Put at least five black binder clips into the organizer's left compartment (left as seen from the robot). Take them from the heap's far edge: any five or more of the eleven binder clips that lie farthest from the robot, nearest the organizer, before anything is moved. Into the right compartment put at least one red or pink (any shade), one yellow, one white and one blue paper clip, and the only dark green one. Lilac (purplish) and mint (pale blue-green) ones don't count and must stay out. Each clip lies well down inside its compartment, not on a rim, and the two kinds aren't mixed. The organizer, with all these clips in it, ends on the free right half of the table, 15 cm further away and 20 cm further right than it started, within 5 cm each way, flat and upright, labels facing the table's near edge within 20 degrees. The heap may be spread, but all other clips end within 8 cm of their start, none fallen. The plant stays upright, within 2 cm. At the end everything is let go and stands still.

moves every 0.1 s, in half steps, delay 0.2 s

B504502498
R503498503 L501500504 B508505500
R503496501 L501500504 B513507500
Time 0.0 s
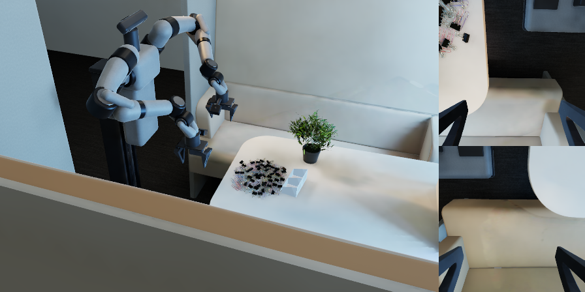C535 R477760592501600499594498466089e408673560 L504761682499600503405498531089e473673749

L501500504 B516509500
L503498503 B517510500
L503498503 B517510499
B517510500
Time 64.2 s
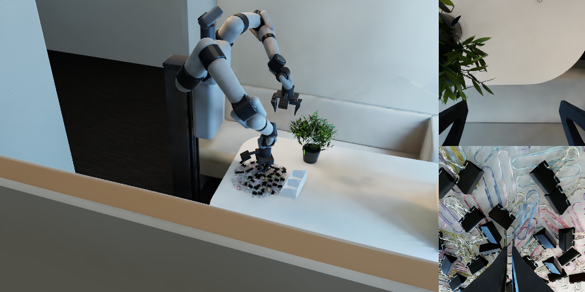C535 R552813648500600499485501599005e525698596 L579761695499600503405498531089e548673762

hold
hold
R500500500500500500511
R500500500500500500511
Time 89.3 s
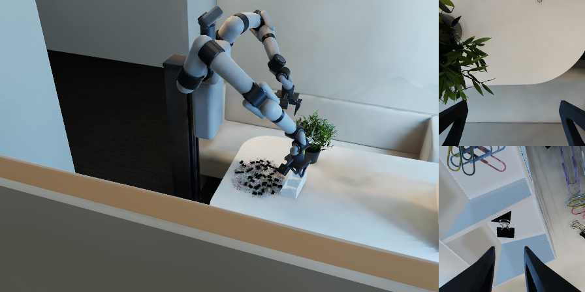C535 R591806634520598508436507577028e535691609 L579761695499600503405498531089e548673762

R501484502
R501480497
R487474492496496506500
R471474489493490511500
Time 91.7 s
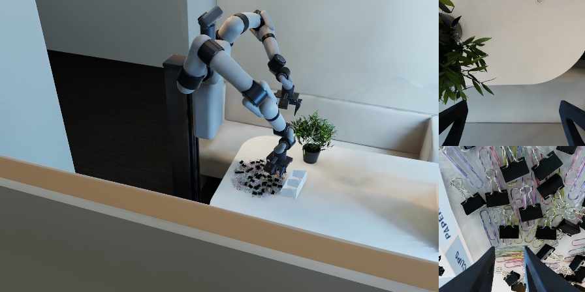C535 R568810636501600501419500558028e534690609 L579761695499600503405498531089e548673762

R496502495
R498502494
R498500494
R496500495
R497500497
R499500496
hold
R497502497
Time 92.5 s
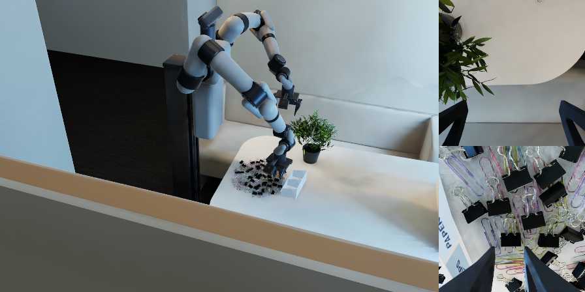C535 R568811636500600500419500558028e534691608 L579761695499600503405498531089e548673762

R494504494498498501500
R496508495
R497512497
R499512503
R499510504
R501506508
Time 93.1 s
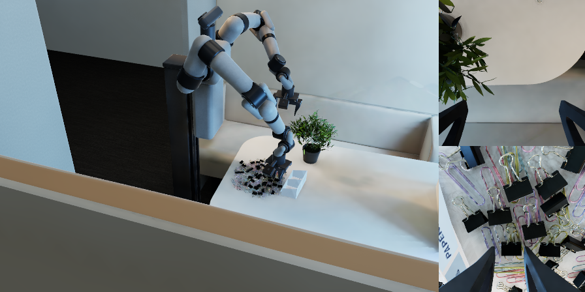C535 R567812634500600499418501558028e534692608 L579761695499600503405498531089e548673762

R501504510
R501502510502498499486
R501500510502498499486
R501500508502498499493
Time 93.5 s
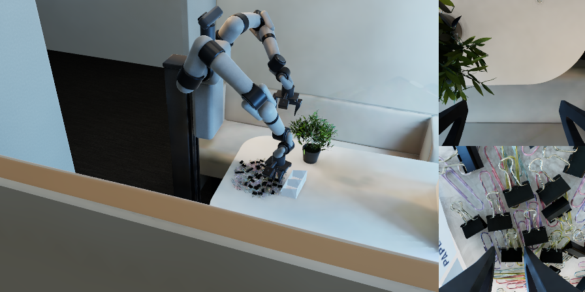C535 R567813634500600499418501558021e534693609 L579761695499600503405498531089e548673762

R501500508
R500500506
R500500506
R499490503500500500507
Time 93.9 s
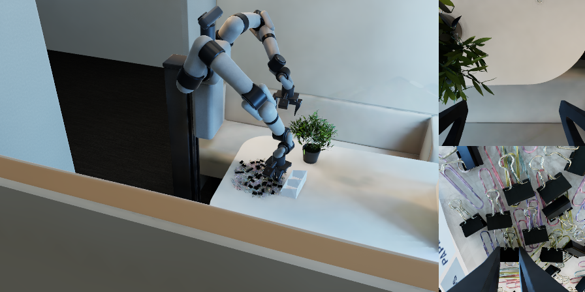C535 R567813634500600499418501557018e534693609 L579761695499600503405498531089e548673762

R499480503
R499466498
R505452485
R506450481
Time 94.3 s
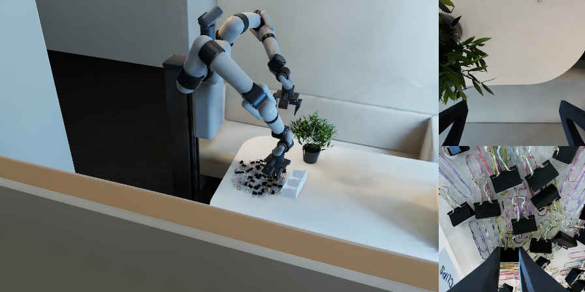C535 R566809639499600502416499555018e534690609 L579761695499600503405498531089e548673762

R505452473496506499500
R505470473497506499500
R505486477497506499500
R502496480497508499500
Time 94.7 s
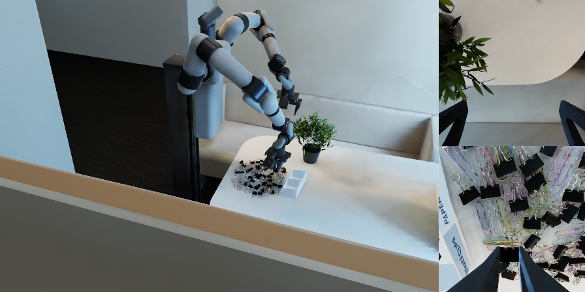C535 R566803638500600501416499554018e534685608 L579761695499600503405498531089e548673762

R500496483497506499500
R500496483
R502496480498506501500
R503496484
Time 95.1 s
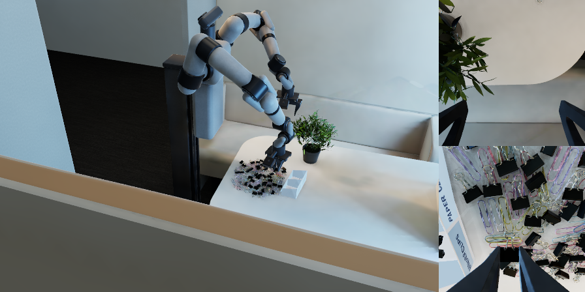C535 R566802638500600501416500555018e534684607 L579761695499600503405498531089e548673762

R502498493
R501498496
hold
hold
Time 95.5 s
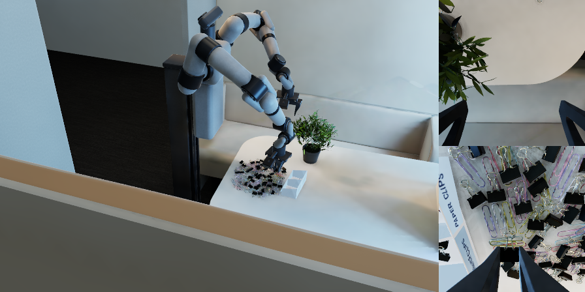C535 R566802636500600500417500556018e534683607 L579761695499600503405498531089e548673762

hold
hold
R504494501500506494500
R508488499499512490500
R523486494498514488500
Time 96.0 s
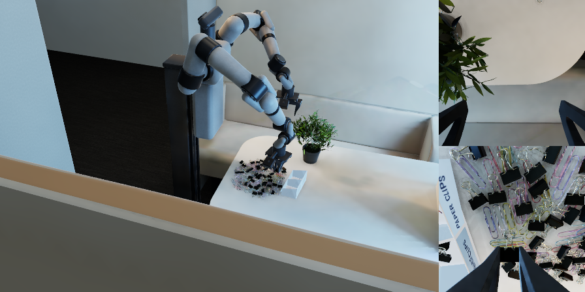C535 R567802636501600500419501558018e533683606 L579761695499600503405498531089e548673762

R539488490498514488500
R557492488495514487500
R569498484495514487500
R549502495497506492500
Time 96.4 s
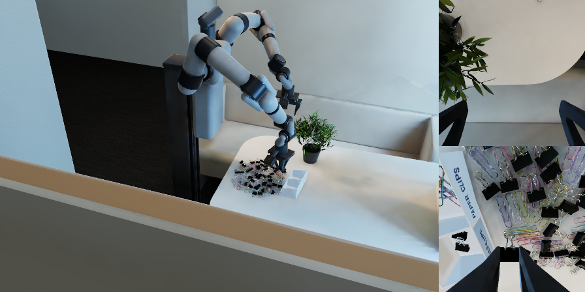C535 R576799632511599496427511568018e533683605 L579761695499600503405498531089e548673762

R543508513500504494500
R554508521501506491500
R553514517500510487500
R536524517500508487500
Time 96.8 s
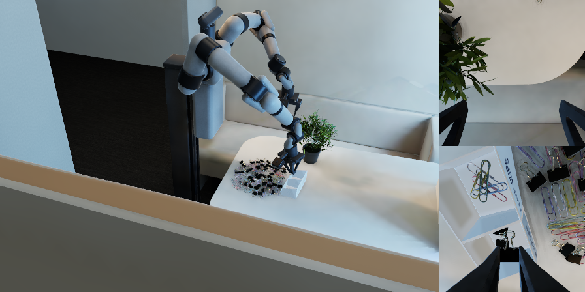C535 R586799629516599494434515573018e534685606 L579761695499600503405498531089e548673762

R512532523500502494500
R504532528
R502528529
R500526525
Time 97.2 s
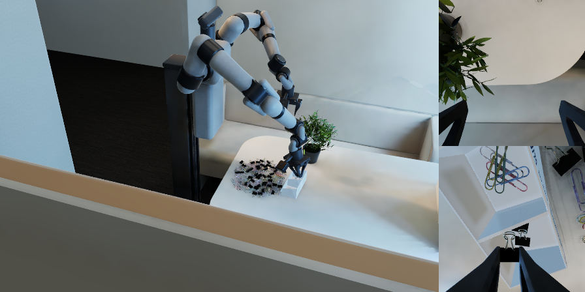C535 R590804628520598491439520577018e535689608 L579761695499600503405498531089e548673762

R504516524
R504512524
R504508524503494497514
R504504524503494497510
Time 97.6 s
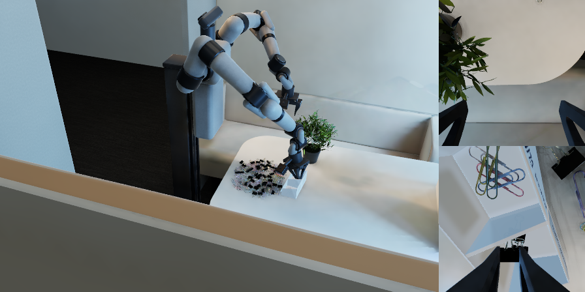C535 R590807628520597490439520577018e535692609 L579761695499600503405498531089e548673762

R504502522502496499505
R502502518
R501502521
R502502523
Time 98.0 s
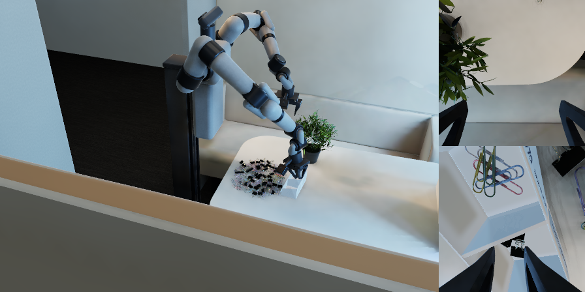C535 R590807628521597491439520577028e535692610 L579761695499600503405498531089e548673762

R502494518
R500488511
R501478504
R503470497
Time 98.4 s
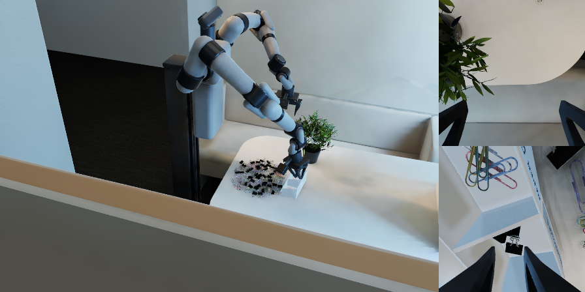C535 R590807631521597493438519576028e535692610 L579761695499600503405498531089e548673762

R495470485501516502500
R485474476503532503500
R473482459502538506500
R466490451503538508500
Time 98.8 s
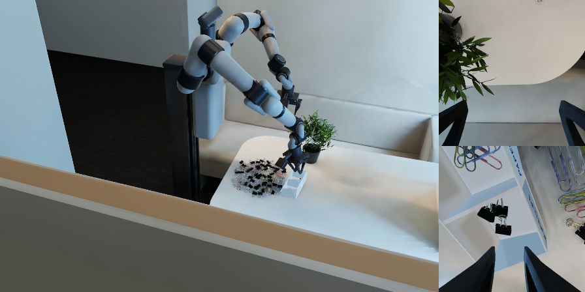C535 R589801634519598494446516583028e534689607 L579761695499600503405498531089e548673762

R456494448505540507500
R449496446504540505500
R441498440502540506500
R440498438504540505500
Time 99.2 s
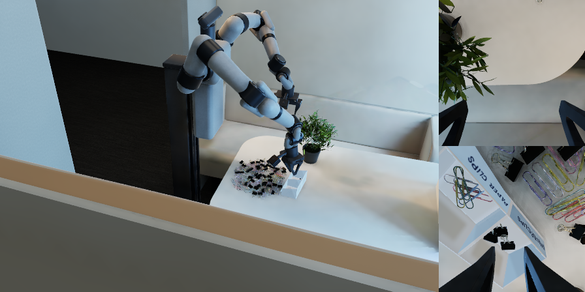C535 R580801629513599494464510593028e530687600 L579761695499600503405498531089e548673762

R440498438504540505500
R438498437503540508500
R444502443503538508500
R453504451504538505500
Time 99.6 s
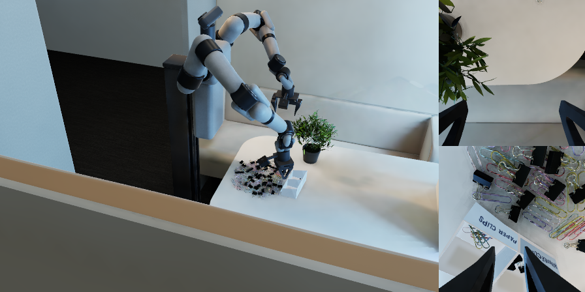C535 R568801621507600496492505600028e522685591 L579761695499600503405498531089e548673762

R462512458504540505500
R465522466505540509500
R475528477505536509500
R489526481502530506500
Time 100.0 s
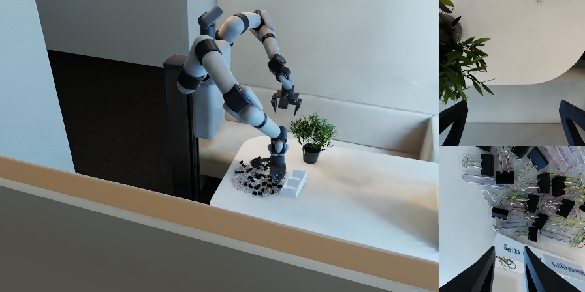C535 R562803616502600499516501599028e517685587 L579761695499600503405498531089e548673762

R493522481501526504500
R492516484501518502500
R492512484499510503500
R494512483498506501500
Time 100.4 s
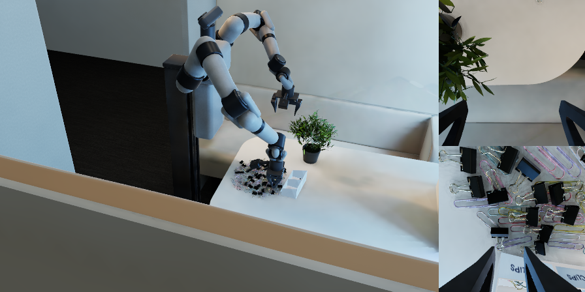C535 R561807616501600501528499596028e516689586 L579761695499600503405498531089e548673762

R497512484
R496512489
R498510488
R501508491
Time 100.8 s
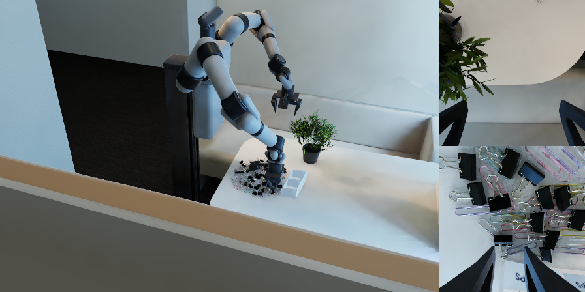C535 R560809614500600500530500595028e515690586 L579761695499600503405498531089e548673762

R504508492
R504506494
R504502499
R503498503
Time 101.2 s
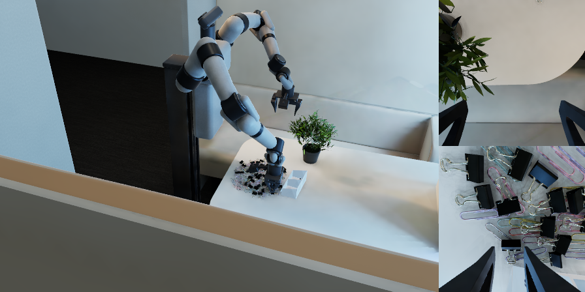C535 R560811613499600499531501595028e515691586 L579761695499600503405498531089e548673762

R505498502
R504498501
R504498501
R504498501
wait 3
R503500503
R502500506500502500500
R502500506
hold
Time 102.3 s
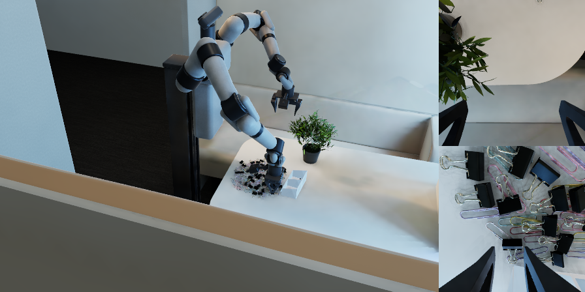C535 R561811613500600499531501595028e515691586 L579761695499600503405498531089e548673762

R497500503
R497500503
R496502501
R497500503
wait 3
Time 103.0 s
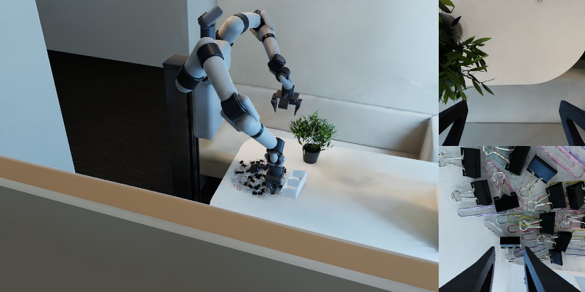C535 R561811613500600499532501595028e516691586 L579761695499600503405498531089e548673762

R498502501501496502500
R496504501501494502500
R498508501
R499512496
R499514496
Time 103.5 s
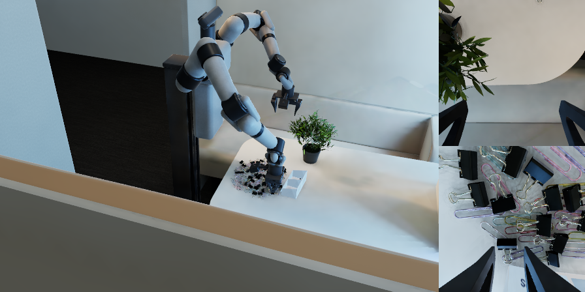C535 R561811614500600499531501595028e516692587 L579761695499600503405498531089e548673762

R499512498
R501506497
R503502497
R502500495499498498486
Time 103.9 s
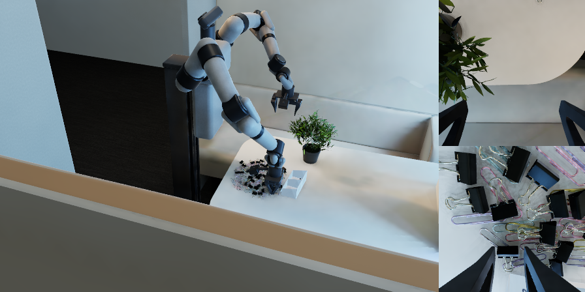C535 R560813614499600499530501595028e516693587 L579761695499600503405498531089e548673762

R503500497499498498486
R501502496500498500494
R499502496
hold
